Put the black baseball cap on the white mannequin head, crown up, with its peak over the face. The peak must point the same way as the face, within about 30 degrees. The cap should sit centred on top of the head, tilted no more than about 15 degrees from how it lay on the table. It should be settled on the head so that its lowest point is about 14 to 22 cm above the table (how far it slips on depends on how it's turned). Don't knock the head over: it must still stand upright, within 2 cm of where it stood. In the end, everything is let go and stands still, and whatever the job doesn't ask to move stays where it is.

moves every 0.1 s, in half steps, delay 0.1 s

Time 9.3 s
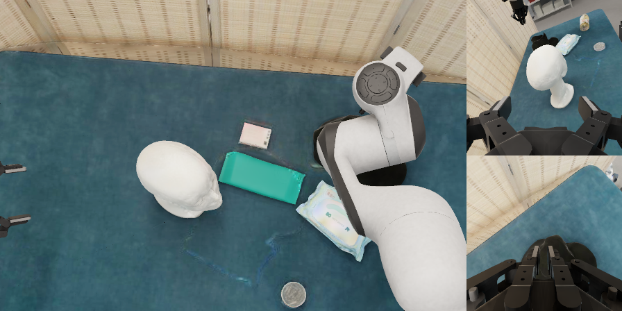C573 R579777368527591531573502432002e560681239 L404753310583550526504542409085e402692188

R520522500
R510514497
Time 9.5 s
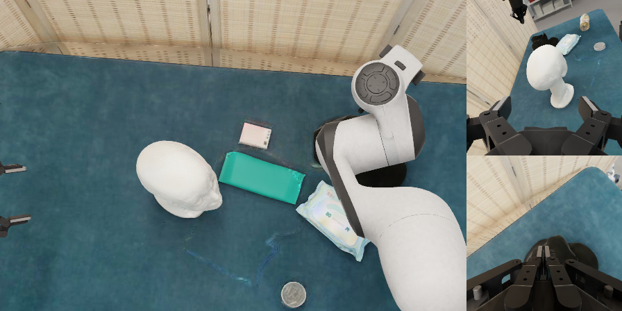C573 R581779368527591531572502431001e560681239 L404753310583550526504542409085e402692188

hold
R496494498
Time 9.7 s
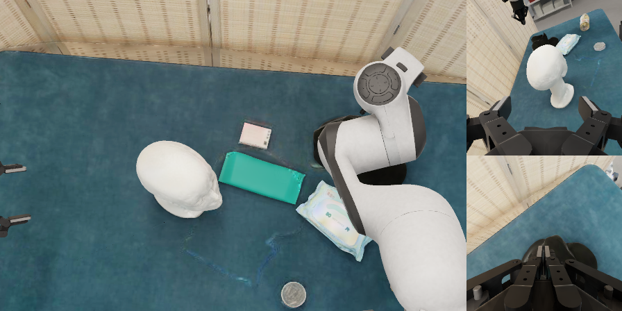C573 R582780368527591530572502431001e560682240 L404753310583550526504542409085e402692188

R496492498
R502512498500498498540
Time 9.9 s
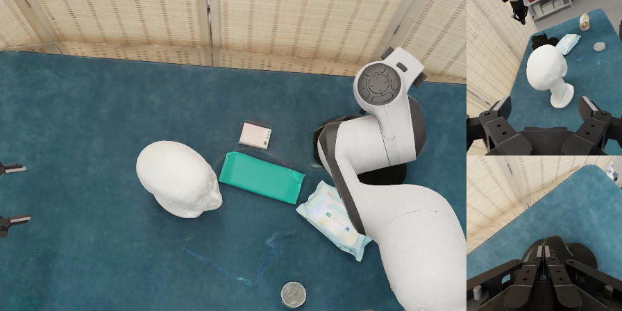C573 R582780368527591530572502431001e560682240 L405753310583550526504542409085e402692188

R506532498500498498540
R514564495500496498540
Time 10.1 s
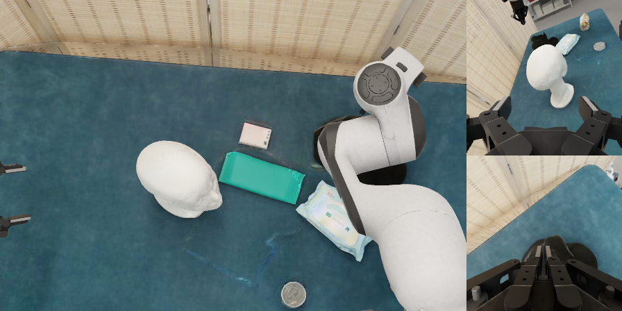C573 R582781368527591531572502431014e560682240 L404753310583550526504542409085e402692188

R523592492500494496540
R529610490500494496540
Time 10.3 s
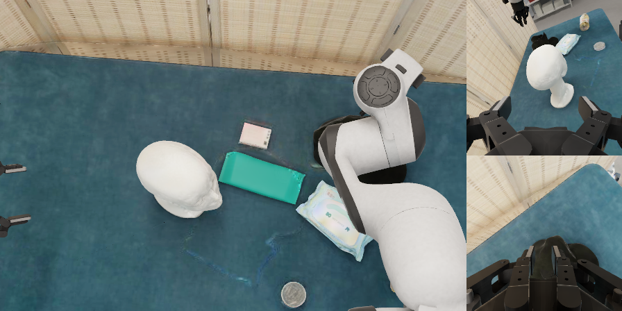C573 R583784369527591531573502432028e560682242 L404753310583550526504542409085e402692188

R531616489500494496540
R532614493500494496540
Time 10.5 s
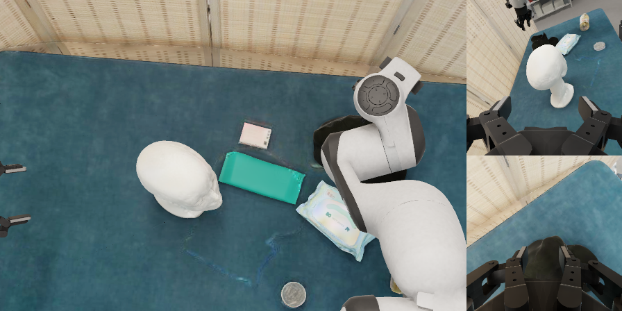C573 R585795368527591532575501434051e561685246 L404753310583550526504542409085e402692188

R530610498500496496534
R527596506500498496525
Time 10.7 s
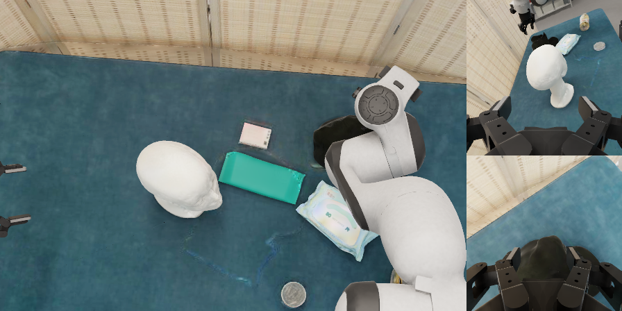C573 R587801368527591532576500435064e561686250 L404753310583550526504542409085e402692188

R525584512500500498516
R521566516502500498507
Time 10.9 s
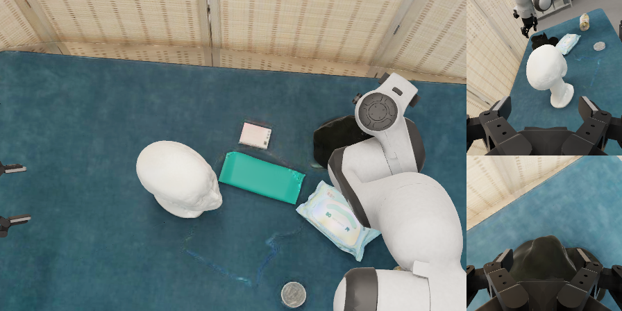C573 R589810367527591531576500435085e562690255 L404753310583550526504542409085e402692188

R520550522
R518536523
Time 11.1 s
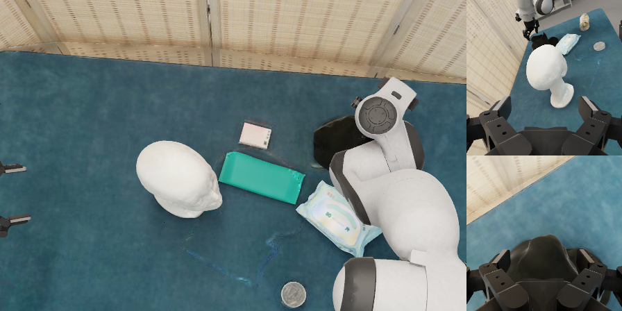C573 R590814368527591531577500436085e562691257 L404753310583550526504542409085e402692188

R516528521
R511516515
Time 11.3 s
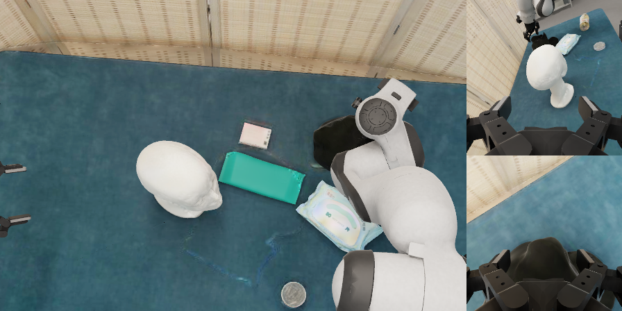C573 R590817369527591532577500436085e562693259 L404753310583550526504542409085e402692188

R511510511
R509504507
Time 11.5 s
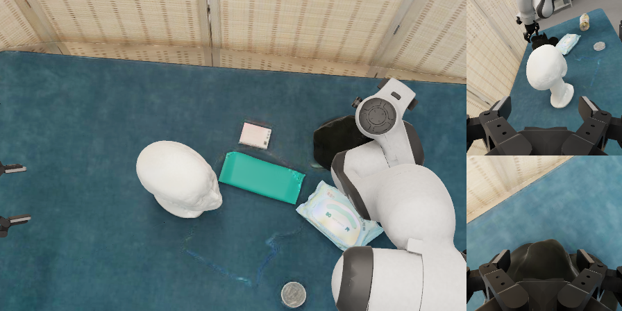C573 R591818370527591532577500436085e562694261 L404753310583550526504542409085e402692188

R508502505
R508500505
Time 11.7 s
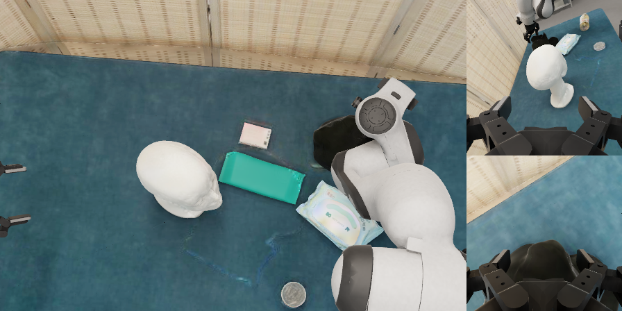C573 R591818370527591532577500436085e562694261 L404753310583550526504542409085e402692188

R506500505
R506502503
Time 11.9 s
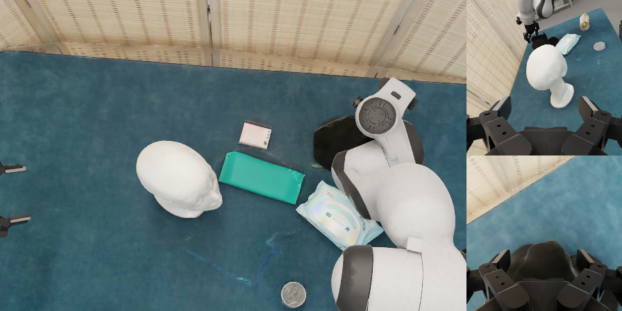C573 R591818370527591532576500436085e562694261 L404753310583550526504542409085e402692188

R504502504
hold
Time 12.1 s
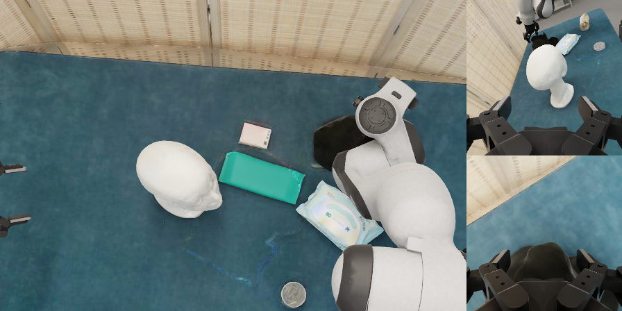C573 R592818370528591532576500435085e562694261 L404753310583550526504542409085e402692188

hold
hold
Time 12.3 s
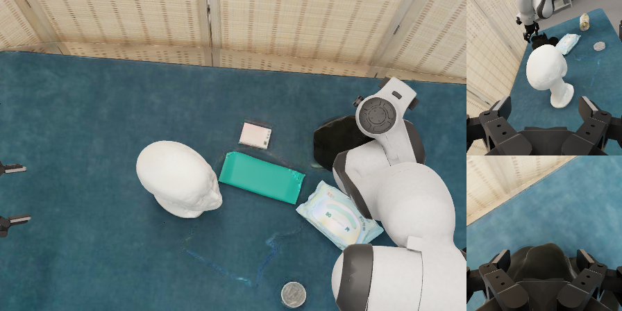C573 R592818371528590532576499435085e562695262 L404753310583550526504542409085e402692188

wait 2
R500502498500502500491
R500504496500504500491
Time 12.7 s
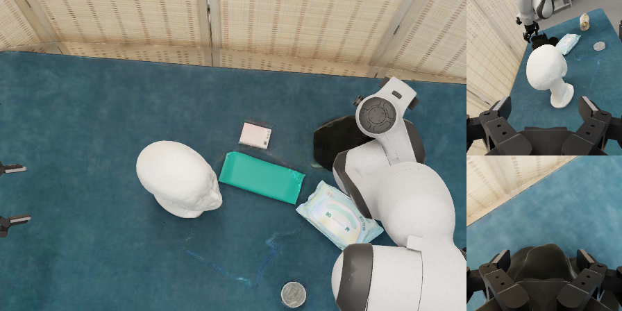C573 R592818371528590532576500435082e562695262 L404753310583550526504542409085e402692188

R500504498500502500460
R500504498498502500460
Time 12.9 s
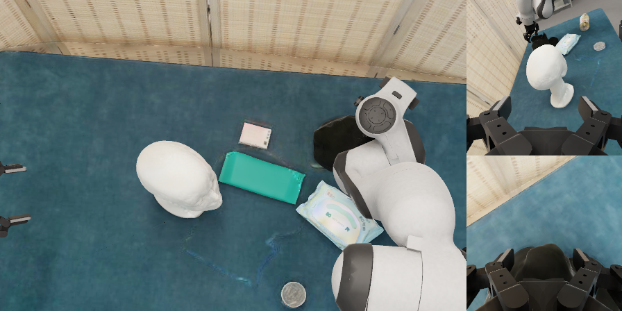C573 R592818371528590532576500434072e562695262 L404753310583550526504542409085e402692188

R498502498498500500460
R498502498500500500460
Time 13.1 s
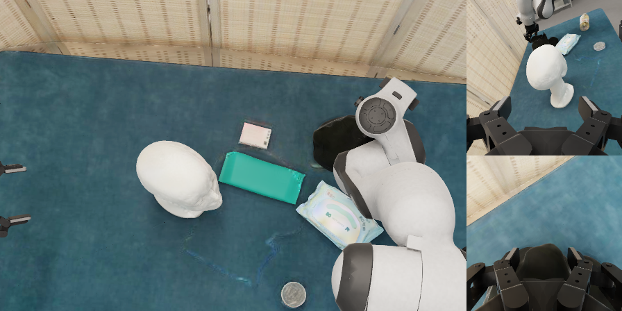C573 R592819371528590532575500434059e562695262 L404753310583550526504542409085e402692188

R498502498498500500460
R498502498498500500460
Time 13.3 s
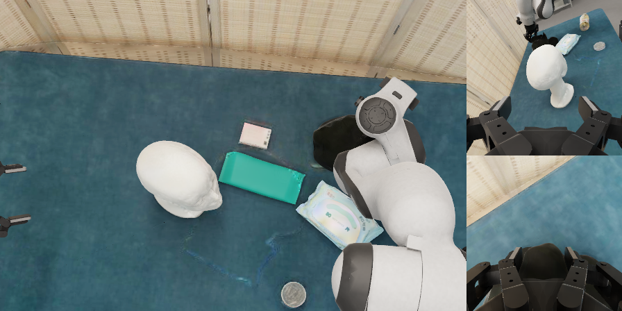C573 R592818371528590532575500434054e562695262 L404753310583550526504542409085e402692188

R498502498498500500460
R498502498498500500460
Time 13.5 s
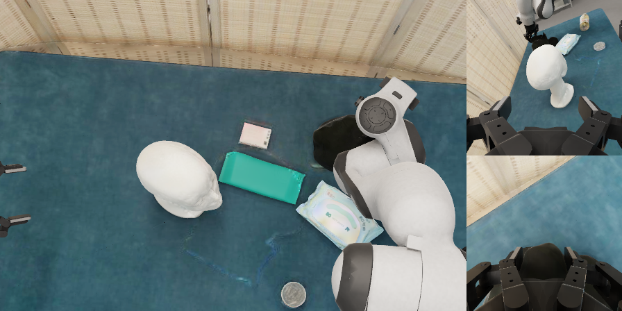C573 R592818371528590532575500434053e562695262 L404753310583550526504542409085e402692188

R498502498
R498502498
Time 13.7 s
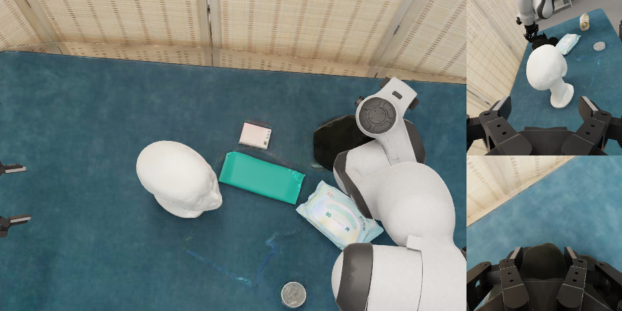C573 R592818371528590532575500434053e562695262 L404753310583550526504542409085e402692188

R498502498
R498502498
R498502498
R498502498
R498502498
R498502498
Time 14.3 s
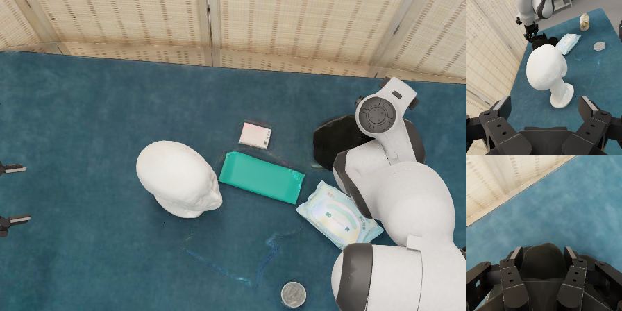C573 R592818371528590532575500434053e562695262 L404753310583550526504542409085e402692188

R498502498
R498502498
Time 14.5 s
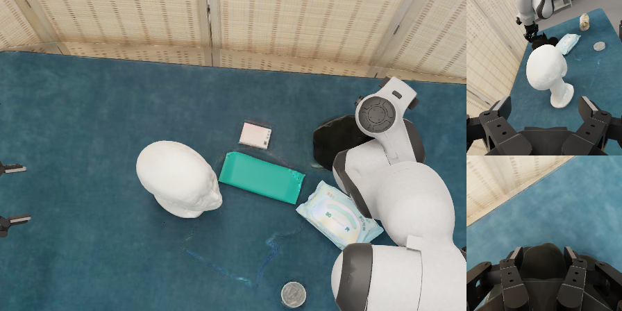C573 R592818371528591532575499434053e562695262 L404753310583550526504542409085e402692188

R498502498
hold
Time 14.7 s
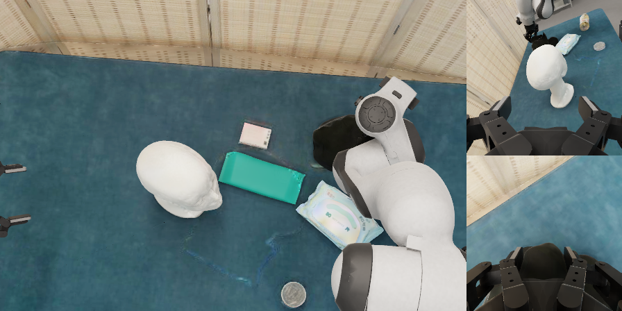C573 R592818371528591532575499434053e562695262 L404753310583550526504542409085e402692188

hold
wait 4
R498484498
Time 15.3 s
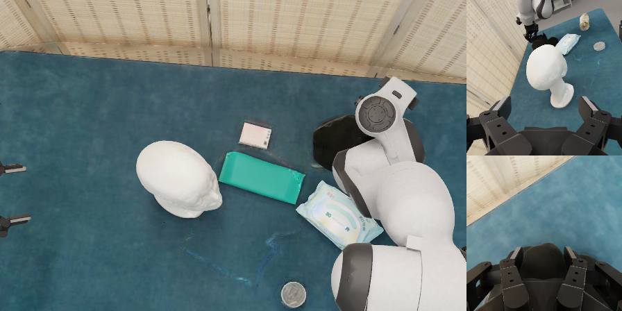C573 R592818371528591531575499434053e562695262 L404753310583550526504542409085e402692188

R498466498
R500466498
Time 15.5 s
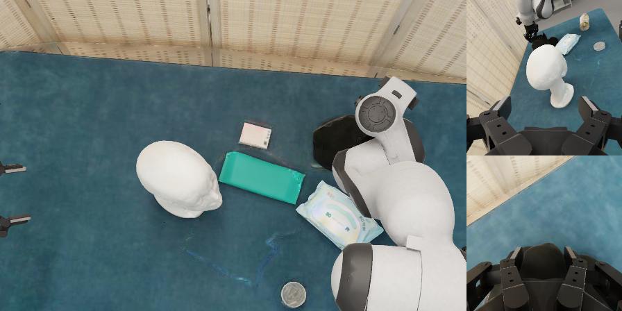C573 R592818371528591531576499434053e562695262 L404753310583550526504542409085e402692188

R500468498
R506468500
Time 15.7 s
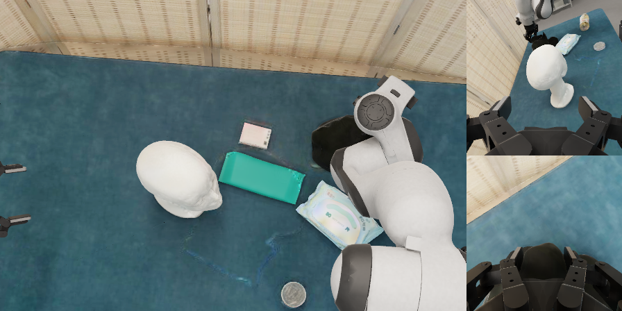C573 R591818371528591530576498435052e562695262 L404753310583550526504542409085e402692188

R510470499
R510470499
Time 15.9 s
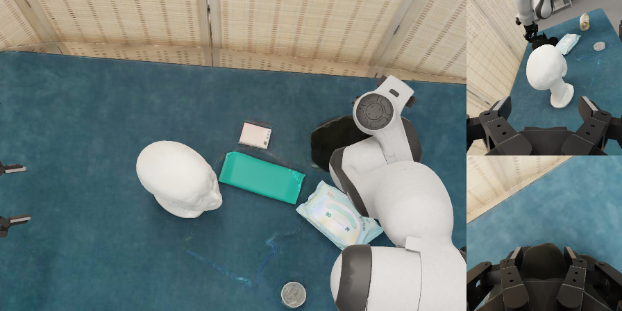C573 R590818370528591530576498435052e562694261 L404753310583550526504542409085e402692188

R510470499
R510472499
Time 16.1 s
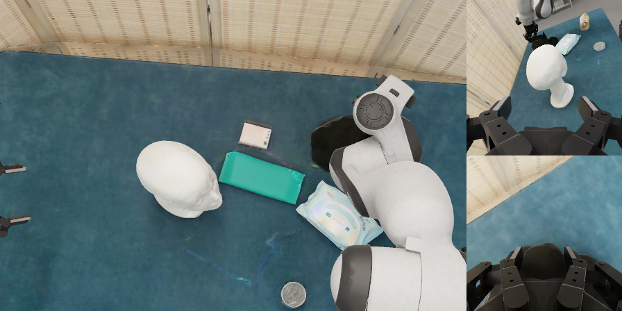C573 R591817371528591531576498435052e562694261 L404753310583550526504542409085e402692188

R508480497
R505490494
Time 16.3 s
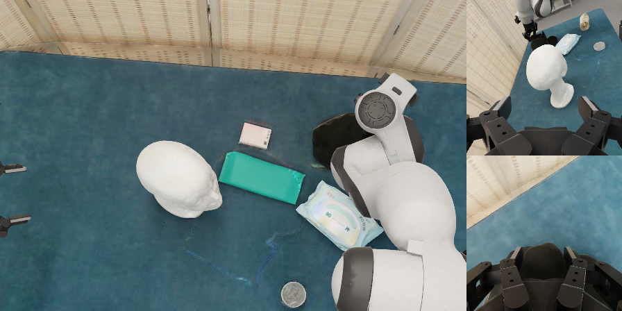C573 R592814371528591531575499434052e562693260 L404753310583550526504542409085e402692188

R499500492
R498506494
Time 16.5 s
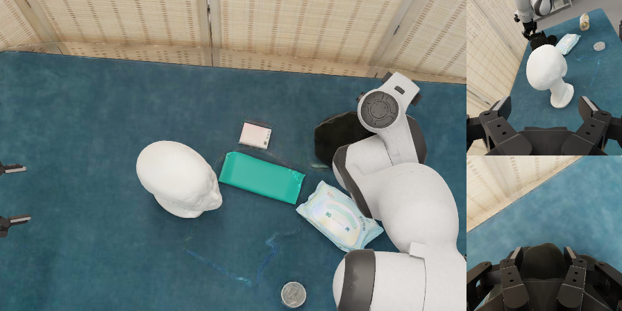C573 R592813371528591531575499434052e563693259 L404753310583550526504542409085e402692188

R496506496
R496504500
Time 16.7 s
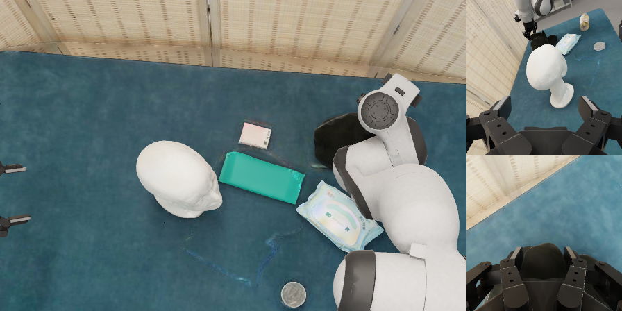C573 R592814370528591531575499434052e563693259 L404753310583550526504542409085e402692188

hold
R500500504
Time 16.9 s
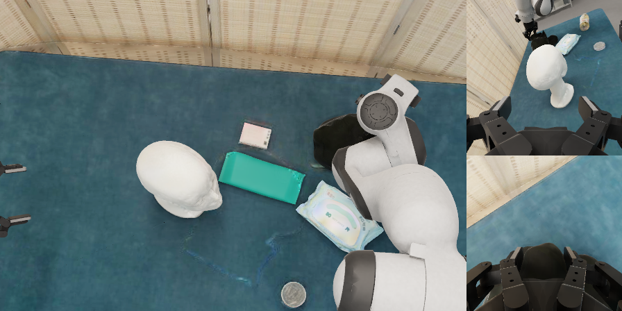C573 R592814370528591531575499434052e563693259 L404753310583550526504542409085e402692188

R502500504
R502500504
R502500504
R500500504
R500500504
R500500504
R500500504
R500500504
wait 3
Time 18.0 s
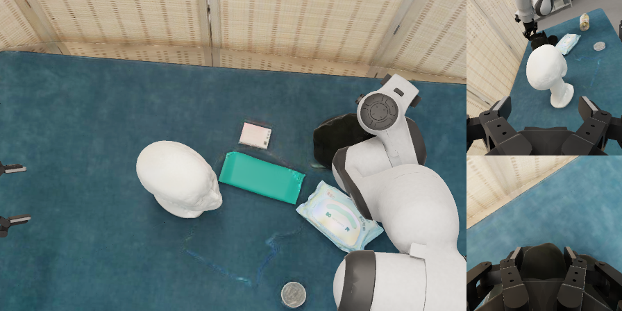C573 R592814370528591531575499434052e563692259 L404753310583550526504542409085e402692188

R502482502
R502464502
R498428500
R494398497
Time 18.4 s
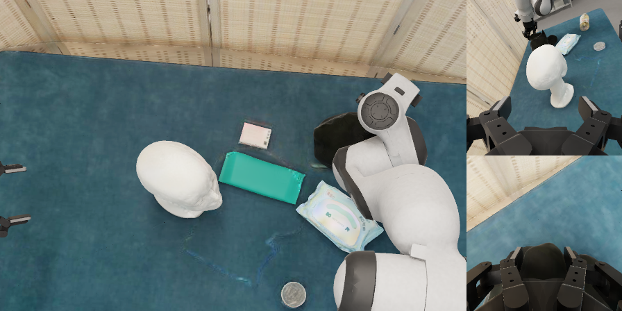C573 R592811371528590533576500435052e563691257 L404753310583550526504542409085e402692188

R473370488
R454356480
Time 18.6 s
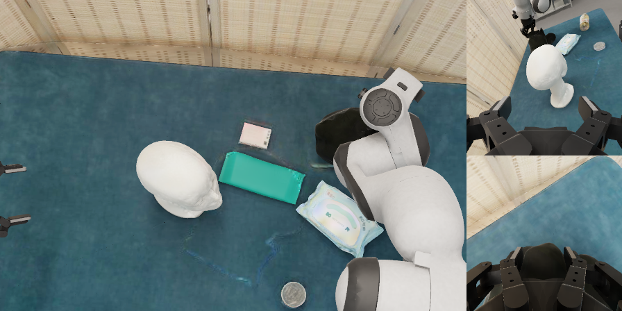C573 R592806372528590533576500435052e563690255 L404753310583550526504542409085e402692188

R429356470492502505490
R413364463491502507490
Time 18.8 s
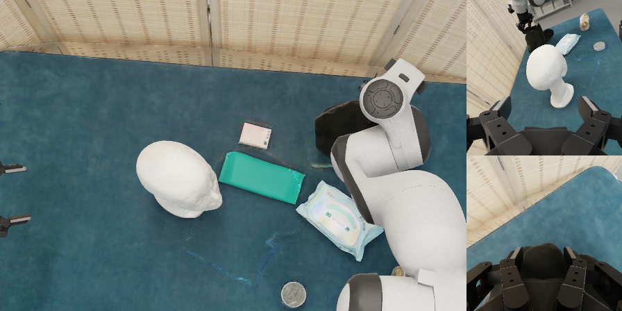C573 R588792372529590534576500435052e562685248 L404753310583550526504542409085e402692188

R400376458491500507490
R392386457489500507490
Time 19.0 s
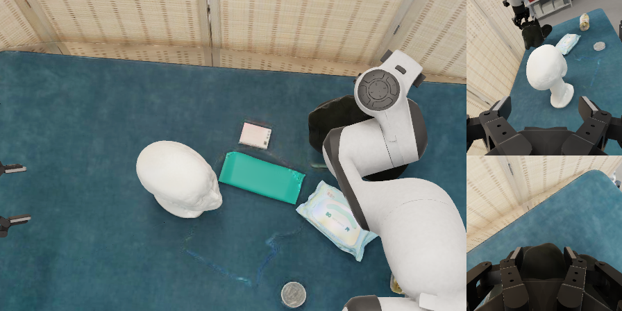C573 R581782370528590533576500435052e560682241 L404753310583550526504542409085e402692188

R386394455489500507490
R384398455487500509490
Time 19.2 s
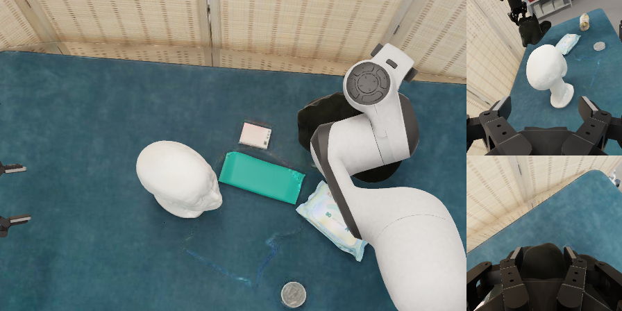C573 R575775368527591532576500435052e559681237 L404753310583550526504542409085e402692188

R380404456487500509490
R378408456487500511490
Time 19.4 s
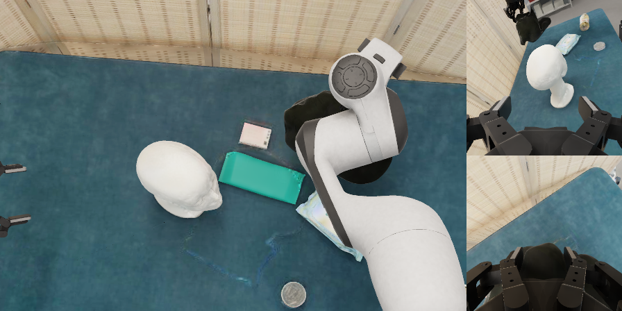C573 R567767366526592530576500435052e557679233 L404753310583550526504542409085e402692188

R386424457489502509490
R396438460489502509490
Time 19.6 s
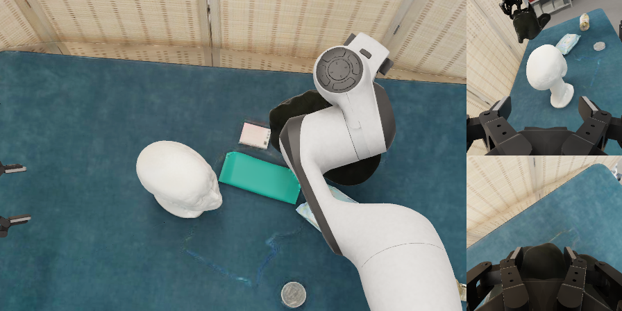C573 R556758363524593528577499437052e556678229 L404753310583550526504542409085e402692188

R407450461489504509490
R433468471491506509490
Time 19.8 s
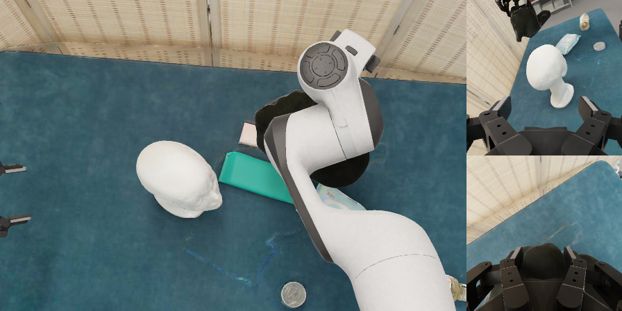C573 R549754361523594527578499437052e555678227 L404753310583550526504542409085e402692188

R431472471491506509490
R425472468491506509490
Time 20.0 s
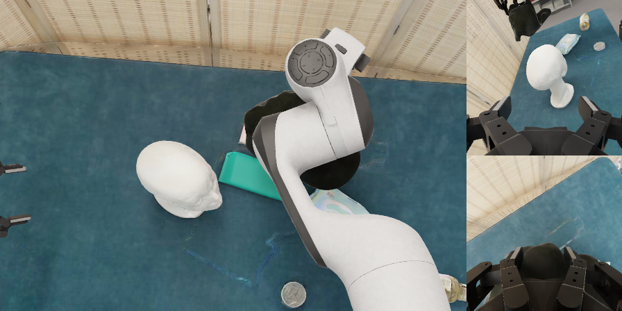C573 R545751359522594526578499437052e554678226 L404753310583550526504542409085e402692188

R411468463491506509490
R423474468491506507490
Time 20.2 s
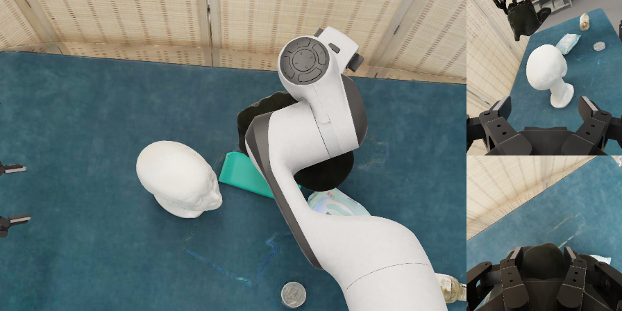C573 R540750358521594525578499437052e554678226 L404753310583550526504542409085e402692188

R419474464491506507490
R417476463491506509490
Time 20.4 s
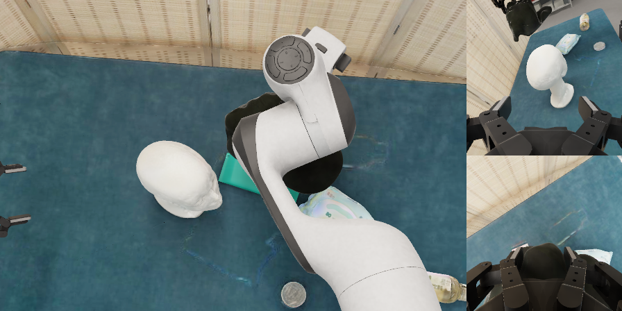C573 R535747356521595524578499437052e553678225 L404753310583550526504542409085e402692188

R408476459491506509490
R425482466491504509490
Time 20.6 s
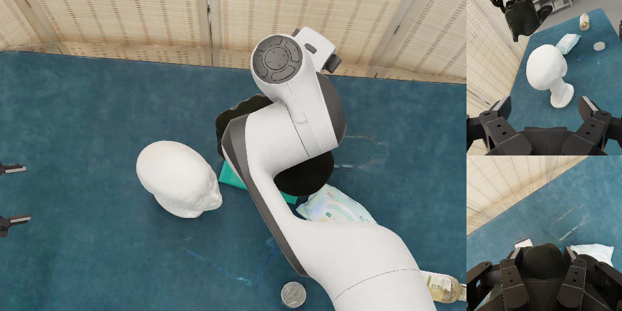C573 R529746355520595523578499437052e552678225 L404753310583550526504542409085e402692188

R421486464491504507490
R417488461491506507490
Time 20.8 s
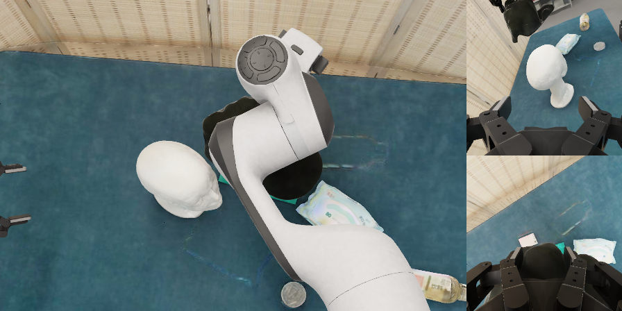C573 R524744353519596523578499438052e552678225 L404753310583550526504542409085e402692188

R406490457491506507490
R421492464491506507490
